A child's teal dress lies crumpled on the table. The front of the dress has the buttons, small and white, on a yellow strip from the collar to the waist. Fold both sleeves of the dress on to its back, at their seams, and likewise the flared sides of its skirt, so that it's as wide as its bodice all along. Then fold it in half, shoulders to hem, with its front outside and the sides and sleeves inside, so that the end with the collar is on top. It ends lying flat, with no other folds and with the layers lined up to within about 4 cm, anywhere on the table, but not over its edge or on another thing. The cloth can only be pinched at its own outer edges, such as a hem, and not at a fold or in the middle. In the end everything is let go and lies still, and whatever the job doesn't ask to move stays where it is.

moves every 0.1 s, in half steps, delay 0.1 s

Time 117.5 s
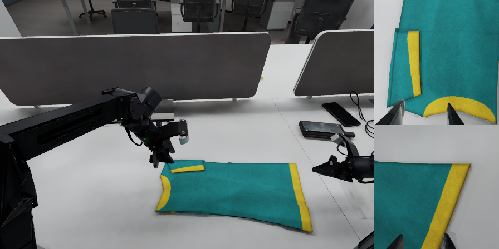C544 R602636340445574539583553517035 L490627346550587500505497400040

R489500517513460491500 L503518508500498502500
R489500517513460491500 L504518506500496502500
R489498515513460491500 L504516506
R491498515513460491500 L506516506
R489498515513460491500 L504518506498496500500
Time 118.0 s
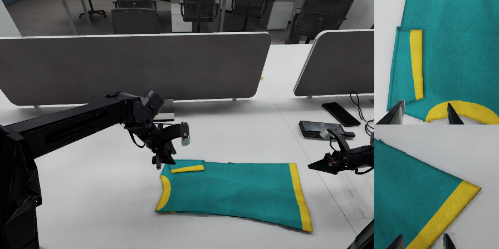C544 R601636345440575528577543547035 L491630347549587501507497400040

R489500515513462491500 L504518506
R489500515513462491500 L503518508
R491500515513460491500 L503518508500496500500
R491498513513460491500 L504516506
R489498513513460491500 L504516506
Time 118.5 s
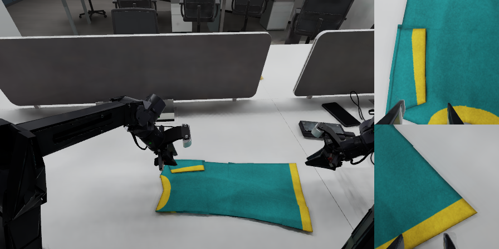C544 R600637350440578518561531573035 L492634349549587501509496400040

R489498513513460491500 L506518506
R489500515511462491500 L504518506500496500500
R489500513511462491500 L504518506
R489500513511460491500 L503516508
R491498513511460491500 L505518508
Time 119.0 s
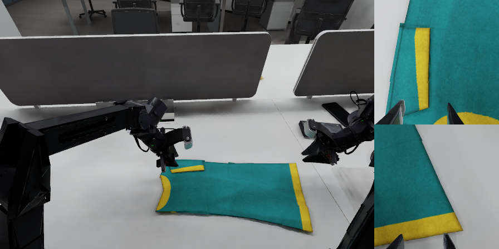C544 R598637354443582508538517591035 L492637350549587503511497401040

R491498511511464493500 L504516506500496500500
R491498509509468493500 L504514506
R491500507506474494500 L504510506
R493500508506474494500 L504512506
R493500508506472494500 L502512504
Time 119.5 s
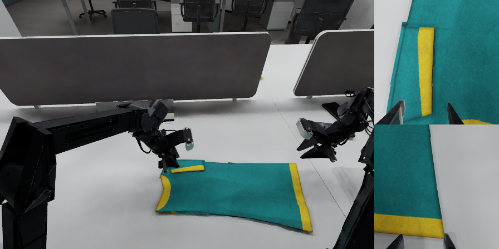C544 R597637358448585501514507599035 L493641352549587503512497401040

R491498507506474494500 L502510506500498500500
R492498501502486498500 L502506504
R494498498 L502504502
R496498496
R496498496
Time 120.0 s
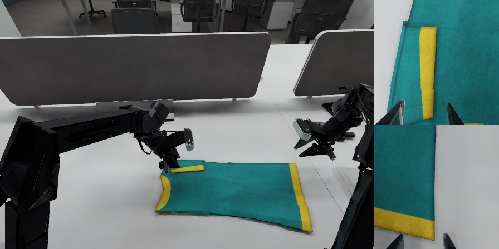C544 R596637360451587498501503600035 L494642352549587504513497401040

R496498496
R496498496
R496498496
hold
hold
hold
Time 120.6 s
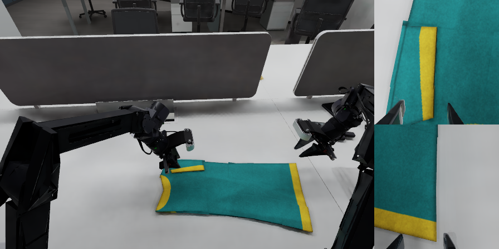C544 R596637359450587497501504600035 L494642352549587504513497401040

hold
R496528502 L500516500
R494550506502498500500 L500528500
R497544510 L500528498
R499540510 L500524500
R497538508502498500500 L502522500
R497538508 L500524498
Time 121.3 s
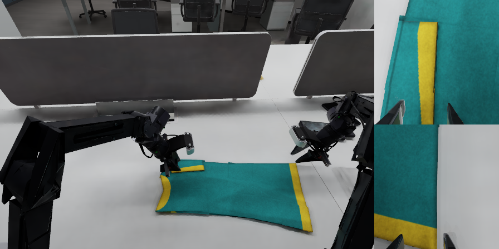C544 R595646359450587497500504600035 L494647352549587504513497401040

R497532508 L500518498
R500526506 L500514500
R500522504 L500514500
R500520504 L498516498
R498518504 L498516498
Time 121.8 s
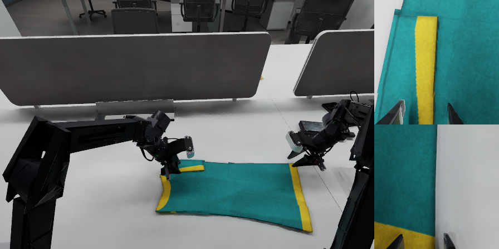C544 R595651359450587496500504600035 L494651352549587504513497401040

R498520506 L500514500
R498520504 L500514500
R500514504502498500465 L498510498498498500461
R500506504502498500465 L498504498498498500461
R500504504500498500479 L498504498498500502476
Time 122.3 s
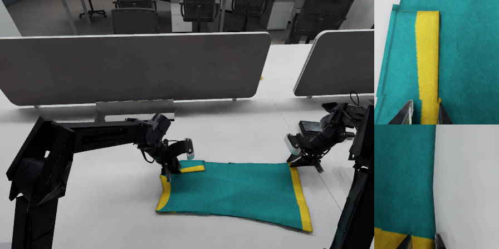C544 R595655360450587497499503600017 L494653352550587504513497401019

R500504502500500500489 L496504498500500502489
R500504500500500500489 L496502498500500502489
R500504500500500500489 L496502498500500502489
R502504500 L496502498
R502504502 L496502498
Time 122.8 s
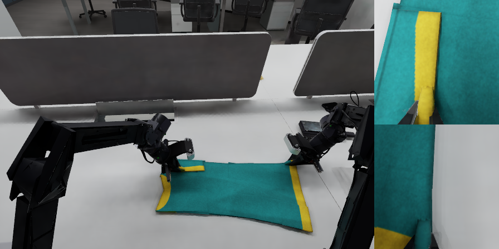C544 R595655360450586497499503600012 L494654352550587504514497401012

R502504500 L496502498
L496502498
L496502498
L496502498
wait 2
R494458494512498497490 L492458493512500503490
R489414489527498494490 L487416487524500506490
R479380484537498493490 L485382485534502505490
R471372482539498495490 L485376483538504503490
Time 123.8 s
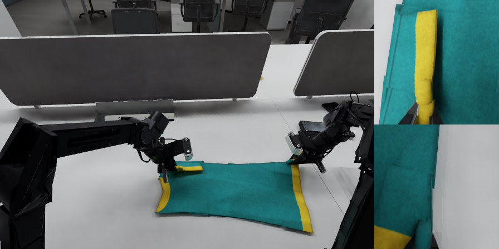C544 R593647358453588504498495600012 L491645350545589512514506401012

R462380475536498499490 L476388474536506505490
R458382471536498499490 L472390470534506505490
R454382466536496499490 L470390468534506505490
R451384464536496499490 L468390467534504505490
R449388460534494501490 L467392465534506505490
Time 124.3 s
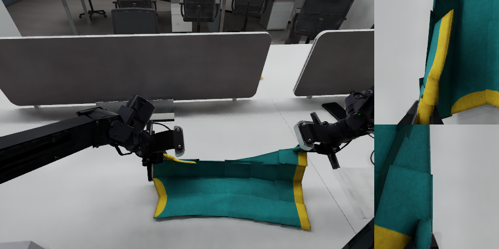C544 R587623351458587525495471595012 L484622343541586532510530405012

R447390458534494501490 L467396463534506505490
R445390456534494501490 L465396461534506505490
R443392453532494500490 L465396461532506504490
R442394451530494502490 L463398459532506504490
R442394451530494502490 L463396459532506504490
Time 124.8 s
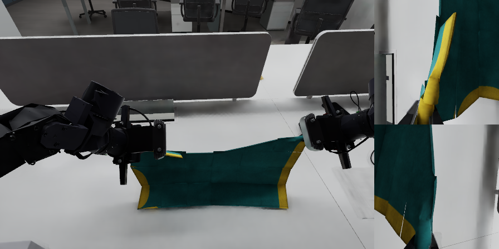C544 R575596340460579547488445583012 L474596332537577552504555416012

R440394449532494500490 L465396459532506502490
R438396447532494500490 L465396459532506502490
R438400447530494500490 L463400457532506504490
R440404447528496500490 L463400455530506504490
R444412450524498500490 L465410457528506502490
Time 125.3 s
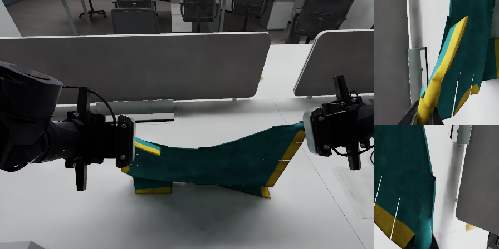C544 R563575329459568561482429568011 L465576321536566566498571430012

R448418450522498500490 L467418459526506502490
R455432456520500502490 L471430462522506502490
R461440461518502503490 L475438466518504501490
R468450469514506503490 L478452470514504499490
R478460478512508505490 L484464479512502497490
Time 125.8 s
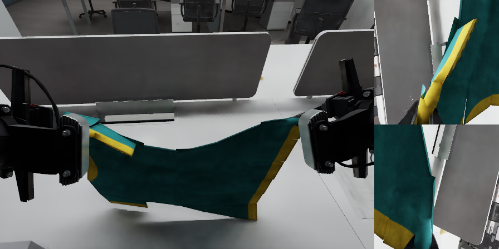C544 R548558316456559568474419553011 L456558310537555575491582444012

R487472485508508505490 L489472483508502497490
R497480492506508504490 L496476494506500496490
R497482492504506504490 L498480494506500496490
R495482492504504504490 L498480494506500494490
R493482491506504506490 L496478494505500492490
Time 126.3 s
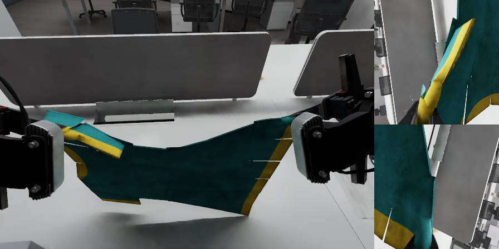C544 R543555312457556571474417550011 L453555306537553576489584447012

R495482492506504506490 L498478496505500492490
R497482492504504506490 L500480494504500494490
R496482494504504506490 L500480494504500494490
R496484496504504506490 L498480496504500494490
R502486498502504506490 L502484500505500492490
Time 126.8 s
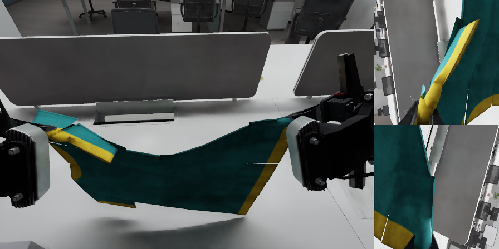C544 R541553310457555572473416548011 L451553303538551577488585449012

R506488500502504506490 L506486502503500492490
R506490500502504506490 L508486505503500492490
R504490500502504506490 L510486505503500492490
R504490502502504506490 L510484503503502492490
R504490502 L510488503502502494490
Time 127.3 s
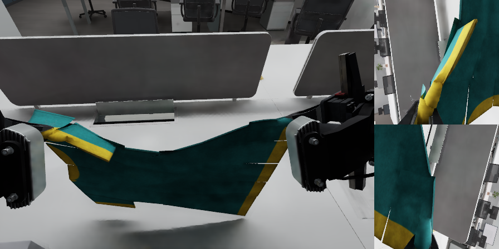C544 R540553309457554572474416548011 L450553303538550578489586449012

R502490500 L506492502
R500492500 L504496500
R500496502
hold
hold
